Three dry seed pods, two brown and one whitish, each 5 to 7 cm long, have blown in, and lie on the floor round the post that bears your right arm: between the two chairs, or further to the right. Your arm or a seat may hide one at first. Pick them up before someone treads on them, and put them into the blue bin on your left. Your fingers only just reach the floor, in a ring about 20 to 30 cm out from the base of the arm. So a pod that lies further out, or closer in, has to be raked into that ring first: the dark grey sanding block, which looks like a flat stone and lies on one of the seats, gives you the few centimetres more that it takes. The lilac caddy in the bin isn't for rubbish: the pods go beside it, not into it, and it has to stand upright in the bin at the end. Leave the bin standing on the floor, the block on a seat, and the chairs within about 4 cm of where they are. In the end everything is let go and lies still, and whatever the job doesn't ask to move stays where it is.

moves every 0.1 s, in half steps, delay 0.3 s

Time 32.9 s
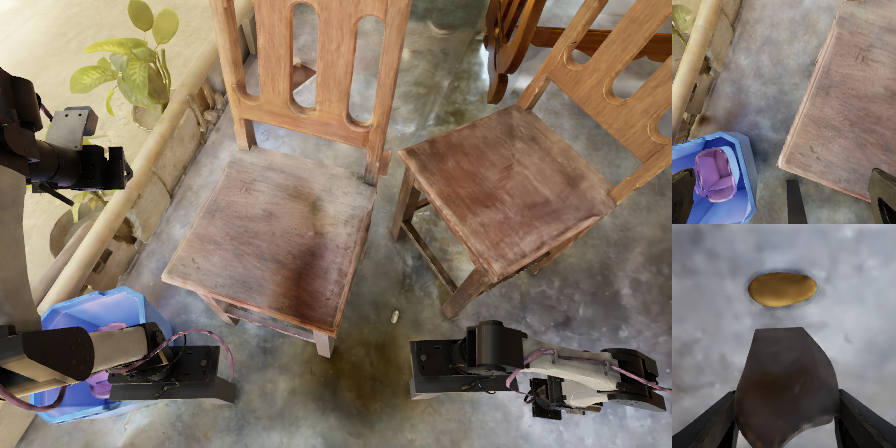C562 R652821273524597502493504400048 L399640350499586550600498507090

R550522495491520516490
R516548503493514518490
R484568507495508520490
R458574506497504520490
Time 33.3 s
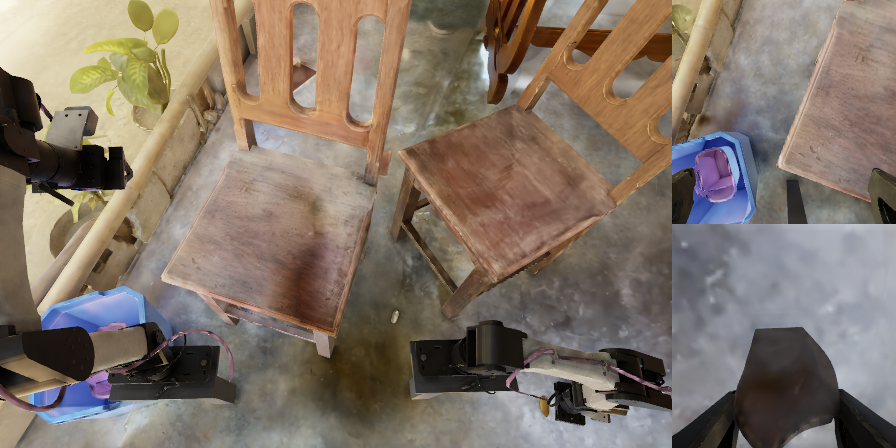C562 R672820269528596497482502402048 L399640350499586550600498507090

R454570507497502518490
R466542506497500514490
R488516505496500506490
hold
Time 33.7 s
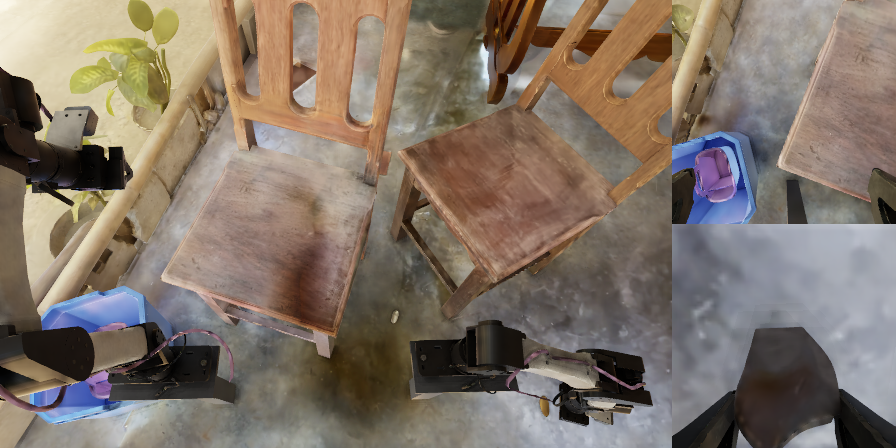C562 R672829269524597495479500402048 L399640350499586550600498507090

R510496503
R498494506
R487492509
R471492512498508504490
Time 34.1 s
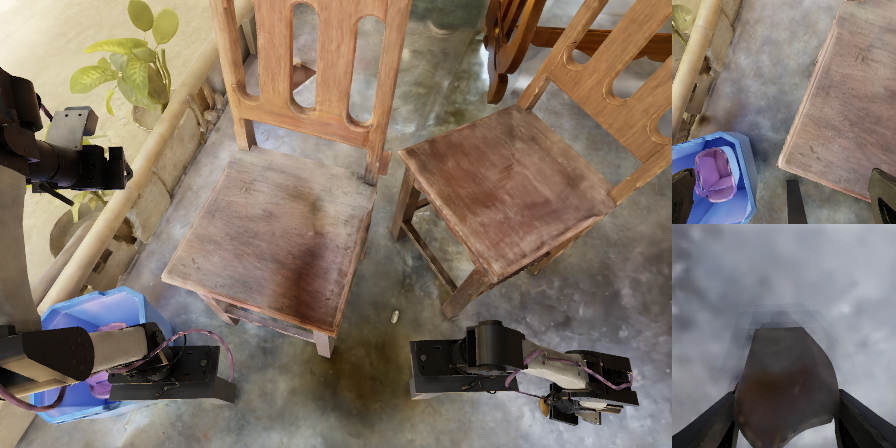C562 R668833270519598495478499402048 L399640350499586550600498507090

R471486512498518508490
R473486515501534510490
R475486517501544510490
R473486519503550512490
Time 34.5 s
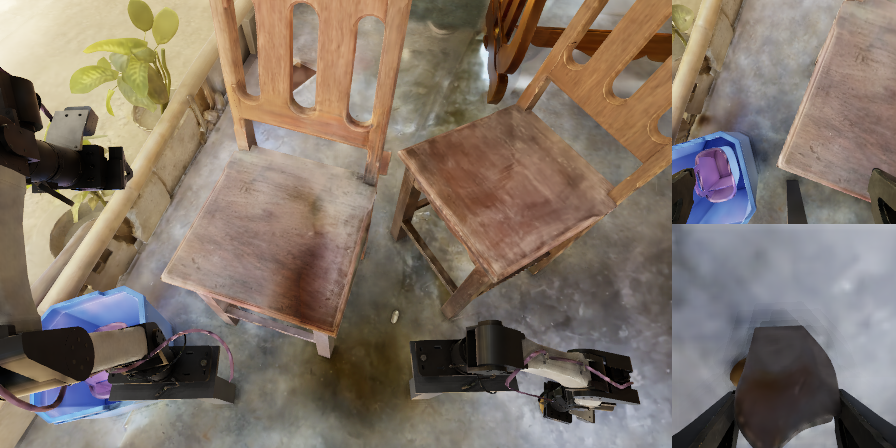C562 R664834271518598494476498403048 L399640350499586550600498507090

R471486520505552514490
R469484522507554514490
R466484526509556515490
R470484528509556513490
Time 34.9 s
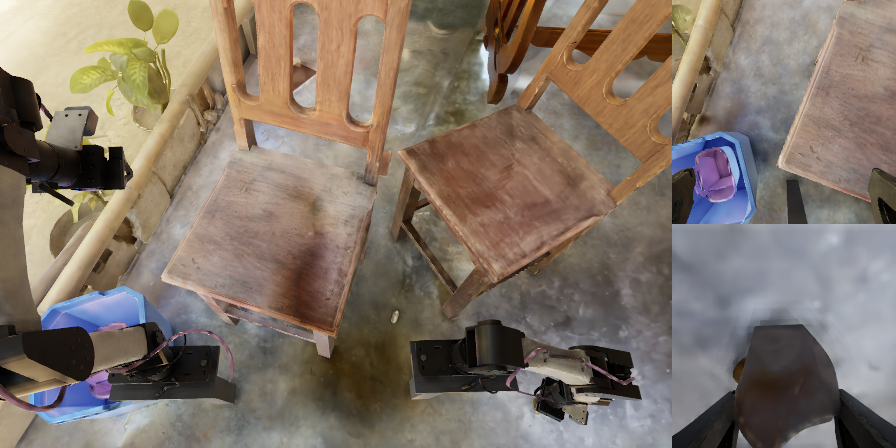C562 R660834273512599493454499411048 L399640350499586550600498507090

R478486531509556511490
R480486535508556506490
R480486539508558506490
R475486545506558504490
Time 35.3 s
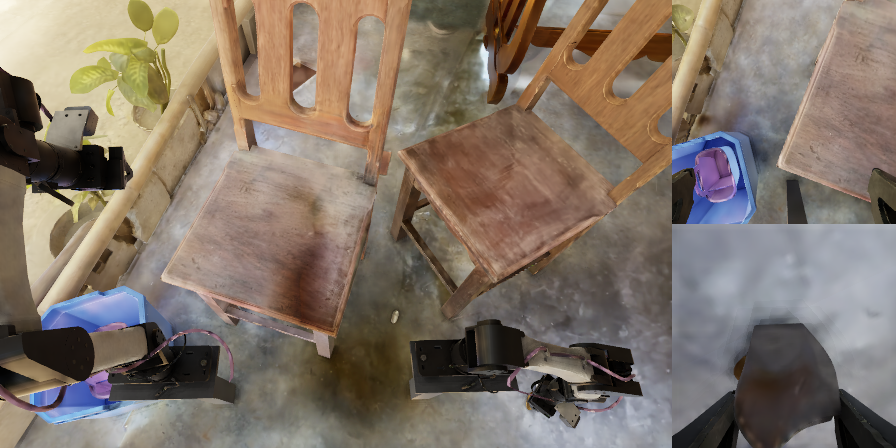C562 R656833275506600493435499424048 L399640350499586550600498507090

R477486545506558504490
R477488549504558504490
R485488547504560502490
R487488549504558502490
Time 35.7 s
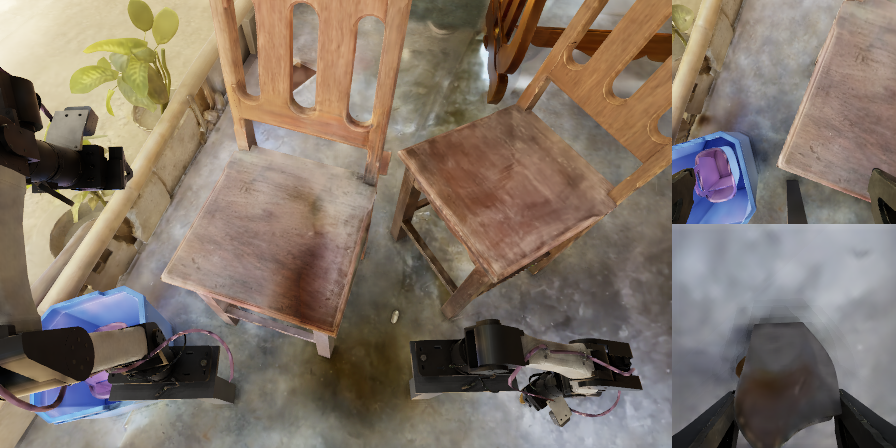C562 R653833280503600494417499445048 L399640350499586550600498507090

R487488553504556502490
R489486559502544502490
R486486565502530504490
R492486568502512504490
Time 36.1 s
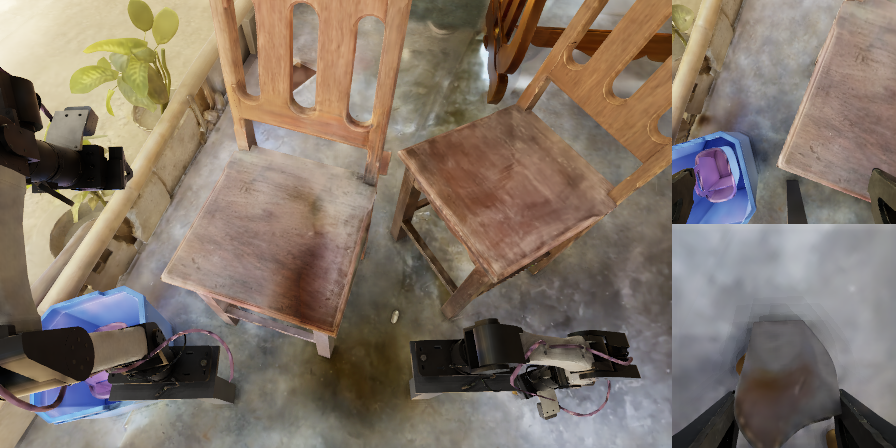C562 R651833285501600493405499469048 L399640350499586550600498507090

R498486566502500502490
R499484560502482502490
R501484554502466502490
R501484548502454502490
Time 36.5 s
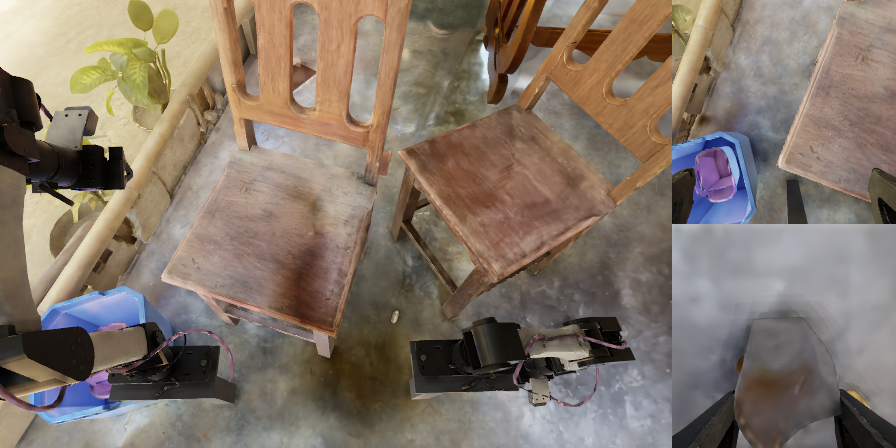C562 R649833293500600493402499482048 L399640350499586550600498507090

R503484548504446502490
R505484548504442500490
R507484550504440498490
R505484552504438498490
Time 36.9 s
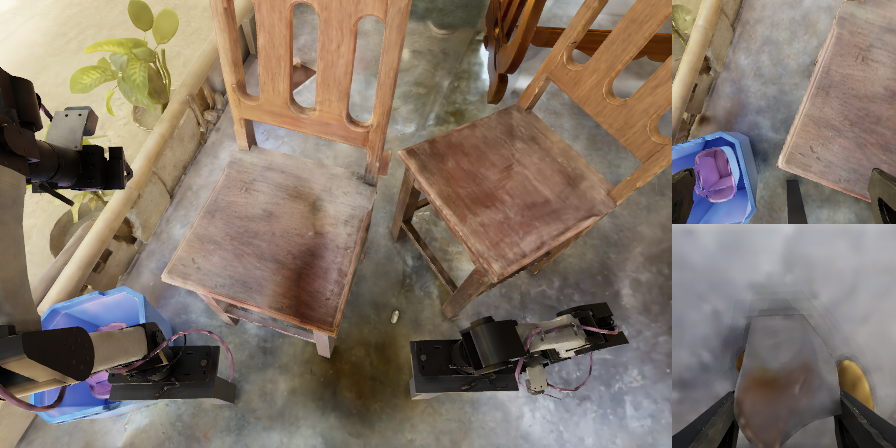C562 R647833301500600492405498469048 L399640350499586550600498507090

R505482552504436498490
R505482552504436498490
R503482552506436496490
R501482548504438496490
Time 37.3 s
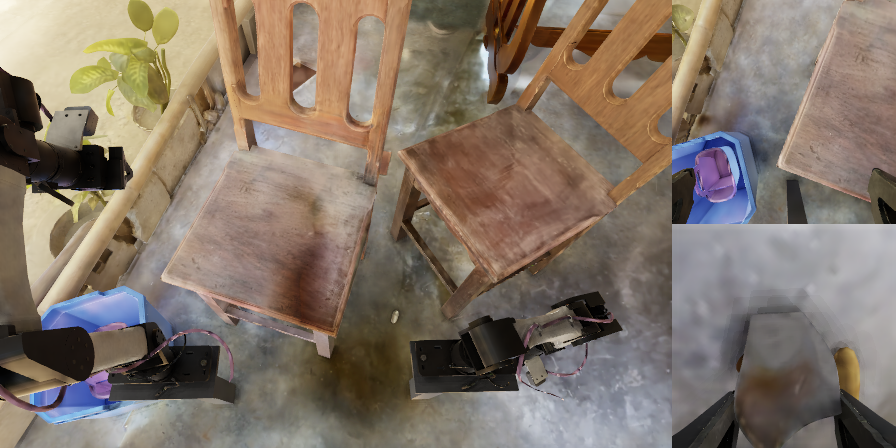C562 R644833306501600492417496445048 L399640350499586550600498507090

R501482546504438496490
R504482544504438496490
R500482544504436496490
R498482542504436496490
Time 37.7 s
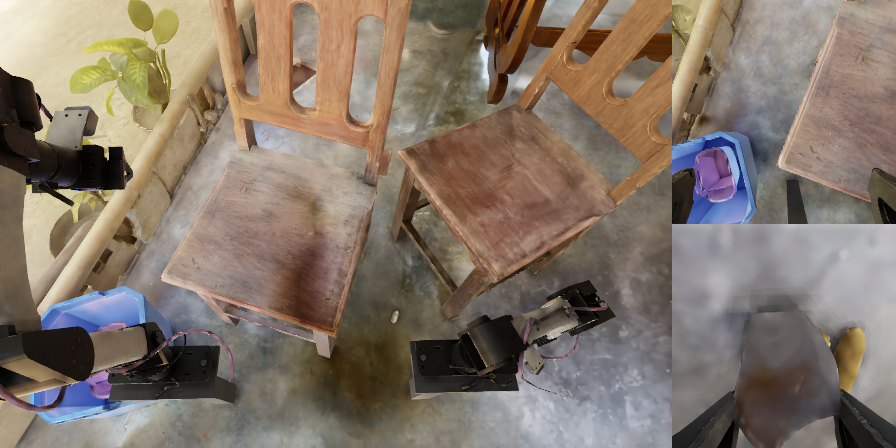C562 R639833312502600494436497424048 L399640350499586550600498507090

R496482542504436494490
R498482540504438494490
R496482538504438494490
R496482536504438494490
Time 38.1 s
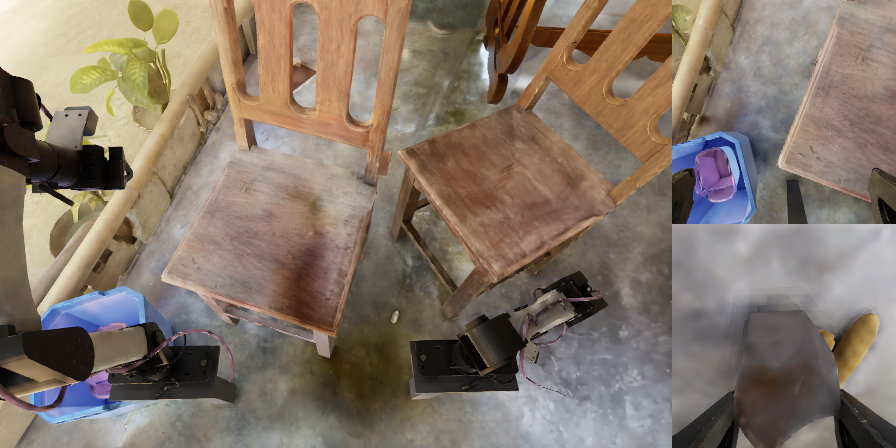C562 R634833316503600495460497409048 L399640350499586550600498507090

R496482534506438494490
R488484531506440494490
R478484531504444496490
R486464529504456496490
